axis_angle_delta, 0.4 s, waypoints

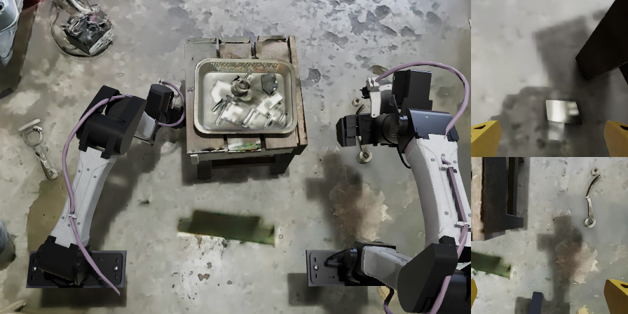R 293 -325 130, 32 4 -95, 12 -99 -1, 92. L 483 142 -228, 59 -20 -79, -31 -95 2, 74. Camera 1 5 976, 26 -5 -96, 0 -100 5

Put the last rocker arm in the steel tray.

right rotation: -0.43 -0.85 0.30 0.1; gripper: 9.3
left position: 0.5 -1.9 -6.5; rotation: 0.25 0.17 0.95 1.7; gripper: 7.4
